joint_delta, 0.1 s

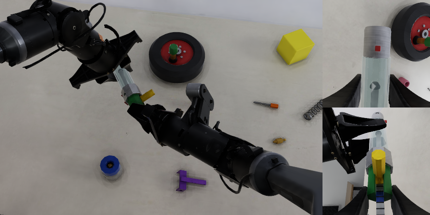R joints 37 100 -38 -36 -44 94, 300 23 161, 47 84 -29, 10 -37 -92, 27. L joints -23 108 -82 -9 45 -55, 404 84 148, 32 -26 -91, 53 -75 40, 30. Camera 10 -61 722, 48 7 -87, 14 -99 0

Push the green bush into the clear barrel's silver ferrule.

R496520477501488484473 L498501502497503503470
